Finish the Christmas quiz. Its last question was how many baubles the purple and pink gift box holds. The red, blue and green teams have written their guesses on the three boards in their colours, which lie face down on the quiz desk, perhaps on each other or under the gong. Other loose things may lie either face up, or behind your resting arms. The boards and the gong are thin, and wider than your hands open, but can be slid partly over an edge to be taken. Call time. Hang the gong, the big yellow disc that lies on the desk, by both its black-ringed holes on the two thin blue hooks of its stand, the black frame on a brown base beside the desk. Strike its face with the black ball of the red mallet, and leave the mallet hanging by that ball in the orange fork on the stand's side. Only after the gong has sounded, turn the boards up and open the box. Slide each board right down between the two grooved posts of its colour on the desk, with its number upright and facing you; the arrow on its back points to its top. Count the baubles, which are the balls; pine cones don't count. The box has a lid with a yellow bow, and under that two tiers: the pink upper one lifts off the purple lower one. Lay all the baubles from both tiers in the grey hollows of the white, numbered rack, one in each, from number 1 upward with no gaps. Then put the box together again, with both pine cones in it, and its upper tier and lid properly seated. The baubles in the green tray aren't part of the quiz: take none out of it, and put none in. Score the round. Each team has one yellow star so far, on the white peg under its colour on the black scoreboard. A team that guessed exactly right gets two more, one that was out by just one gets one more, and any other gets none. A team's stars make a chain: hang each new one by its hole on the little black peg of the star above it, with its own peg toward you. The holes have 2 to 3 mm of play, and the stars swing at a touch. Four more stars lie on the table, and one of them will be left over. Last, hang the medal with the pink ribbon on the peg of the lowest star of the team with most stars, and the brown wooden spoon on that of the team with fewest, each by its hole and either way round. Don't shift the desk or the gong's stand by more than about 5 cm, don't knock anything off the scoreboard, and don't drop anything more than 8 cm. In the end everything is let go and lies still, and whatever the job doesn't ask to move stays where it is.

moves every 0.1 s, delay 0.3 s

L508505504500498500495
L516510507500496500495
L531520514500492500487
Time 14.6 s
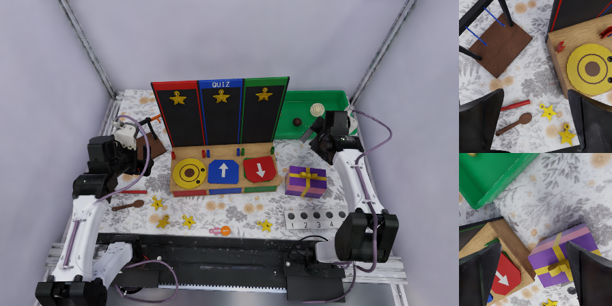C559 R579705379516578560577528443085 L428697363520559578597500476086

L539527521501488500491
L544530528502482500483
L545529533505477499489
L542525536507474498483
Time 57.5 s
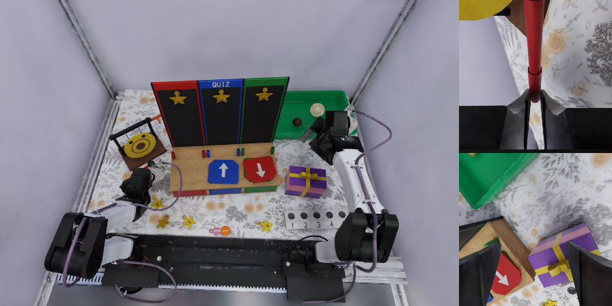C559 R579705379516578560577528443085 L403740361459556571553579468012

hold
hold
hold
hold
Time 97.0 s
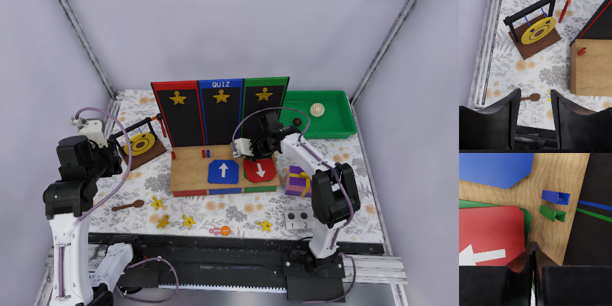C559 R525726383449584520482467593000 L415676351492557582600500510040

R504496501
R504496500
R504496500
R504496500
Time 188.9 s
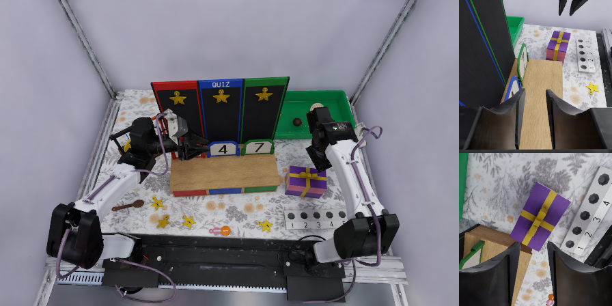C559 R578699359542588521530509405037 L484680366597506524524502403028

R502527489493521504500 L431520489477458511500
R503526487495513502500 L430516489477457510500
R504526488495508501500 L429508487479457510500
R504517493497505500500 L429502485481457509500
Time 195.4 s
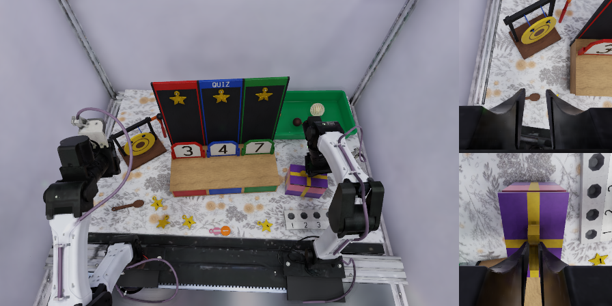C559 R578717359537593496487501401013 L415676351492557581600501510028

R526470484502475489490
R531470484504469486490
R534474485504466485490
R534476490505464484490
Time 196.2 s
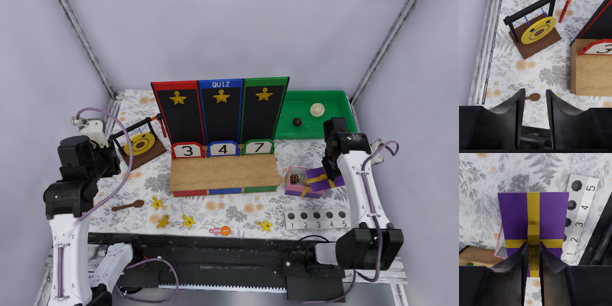C559 R590700348547586518523507403013 L415676351492557581600501510028

R525474505506467487490
R523466502505474492490
R525460497503481496490
R523458496503487499490
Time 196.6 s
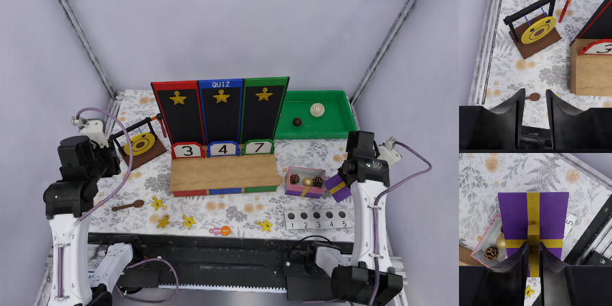C559 R601693341553577535550505414013 L415676351492558581600501510028

R519457497504490500490
R509476503501496503490
R503494507499502507490
R501513512497511511490
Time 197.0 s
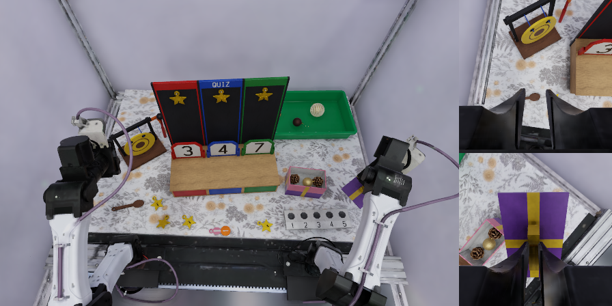C559 R610683335553574541558503418013 L415676351492558581600501510028

R502523515498520513490
R505536519498528513490
R507547523498532512490
R507564527498533512490
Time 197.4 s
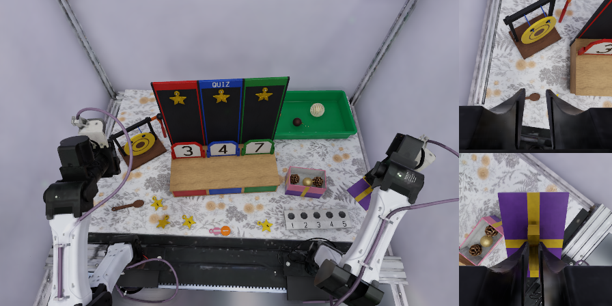C559 R612682333550579534553503415013 L415676351492558581600501510028

R507574531498534511490
R509578538500532509490
R510578543503530507490
R510577545505526504490
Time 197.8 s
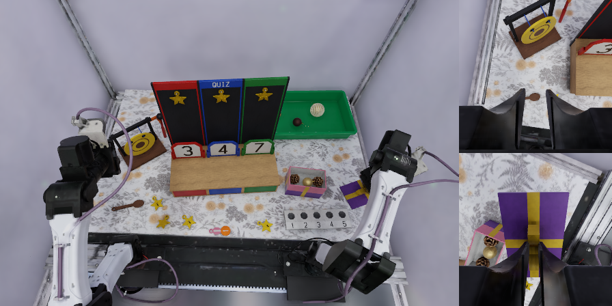C559 R613698335545588512527500404013 L415676351492558581600501510028

R509577545505523503490
R507566539506516501490
R506557533507511499490
R504541524507506498490
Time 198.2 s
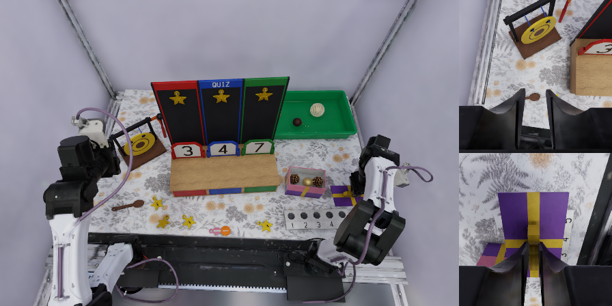C559 R614723341536593494499494400013 L415676351492558581600501510028

R504530521507503498490
R503519518506501498490
R502512515505501498490
R500508512503500499490
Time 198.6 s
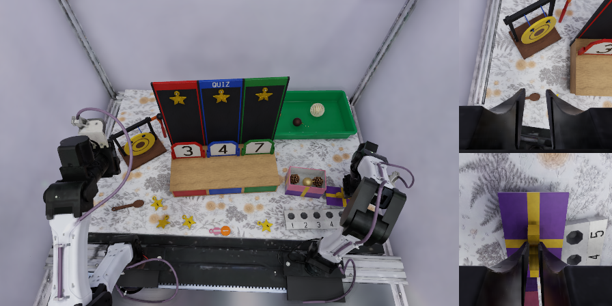C559 R615740346534593491488494401013 L415676351492558581600501510028

R500506510
R499506509
R499506508
R499505507
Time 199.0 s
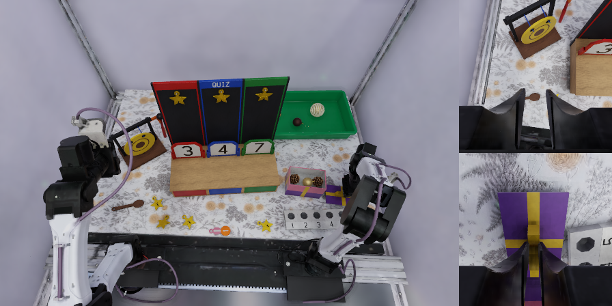C559 R616742348536593493486498401013 L415676351492558581600501510028

R500503505
R501501504
R500499502
R500499501
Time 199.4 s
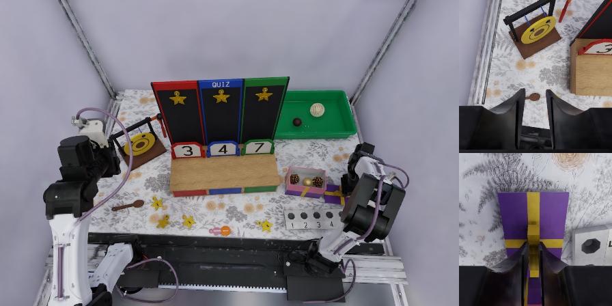C559 R616744349536593494487498401013 L415676351492558581600501510028

hold
R500503501
R500507501
R500507501
R500506500
R499504498500500500528
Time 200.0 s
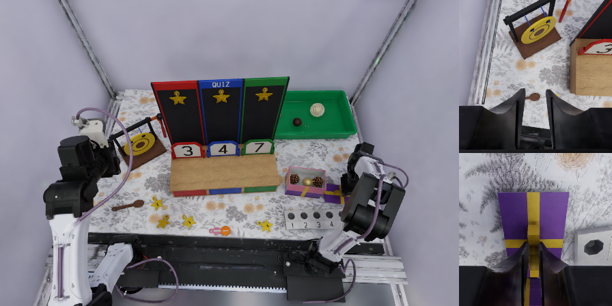C559 R616744350536593494487499401013 L415676351492558581600501510028

R498503497500500501528
R498503496499500501525
R497504495
R498503495
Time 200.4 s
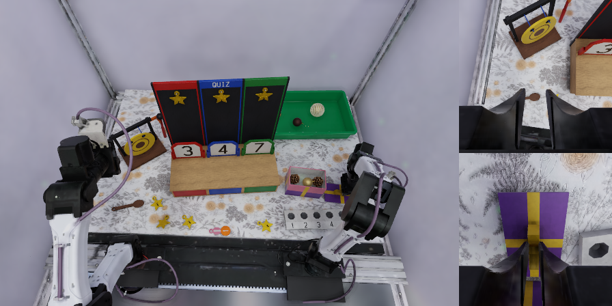C559 R617745351537593495487500401026 L415676351492558581600501510028

R498503496
R499501498
hold
hold
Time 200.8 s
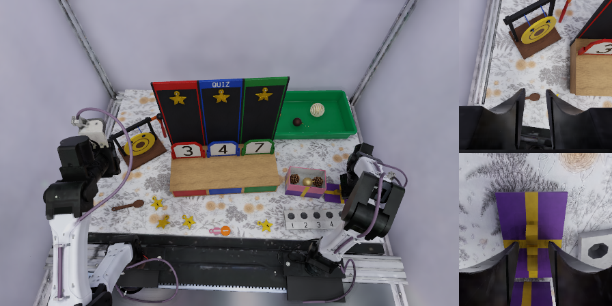C559 R616746350536593495487499401040 L415676351492558581600501510028

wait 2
R499489500
R499479500
R499462500
R500446503
R495438505503500499500
R487439503
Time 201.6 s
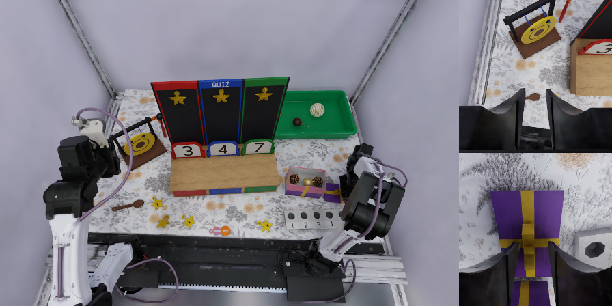C559 R616745349535593493487497401040 L415676351492558581600501510028

R468442500
R455442500
R441442502
R435443501498503500500
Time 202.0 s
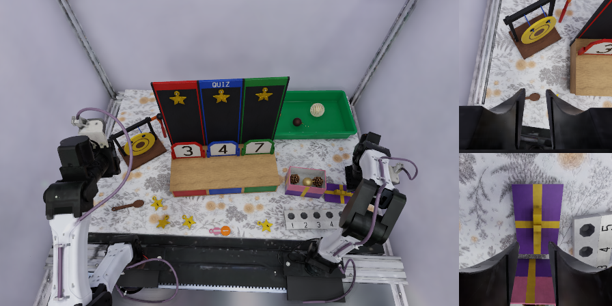C559 R614728352537593496488501401040 L415676351492558581600501510028

R434455498498505499500
R436468495497507499500
R453487492495508498500
R467500493495508498500
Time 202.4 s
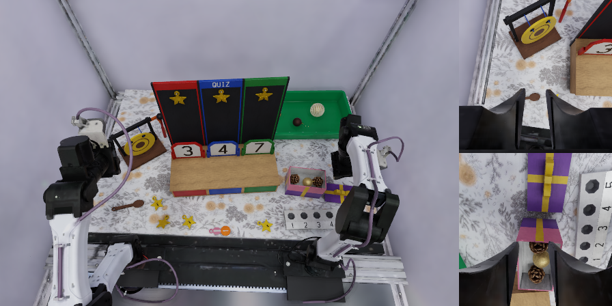C559 R596714359536593500493503400040 L415676351492558581600501510028

R485513494496507498500
R496519495498506498500
R502522495498504498500
R502522498499503498500
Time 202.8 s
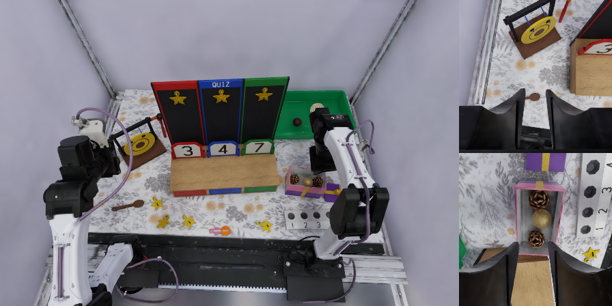C559 R579710360535594498491501400040 L415676351492558581600501510028

R502512503
R502506504
R503502503
R503501501
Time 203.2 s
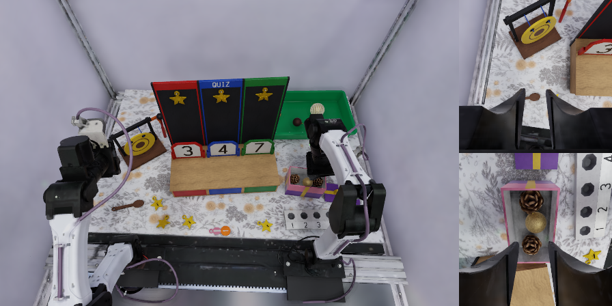C559 R578717357535593494487498401040 L415676351492558581600501510028

R503501499
R502501499
R503501499
R502501499
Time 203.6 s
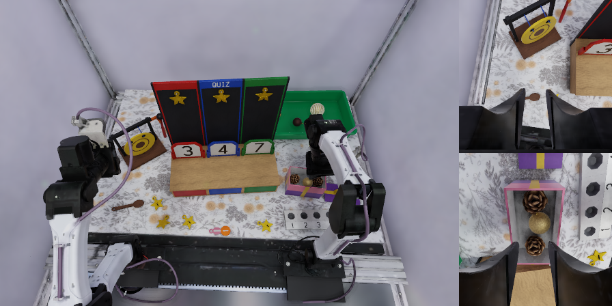C559 R578717359535593495487500401040 L415676351492558581600501510028

R502501499
hold
hold
hold
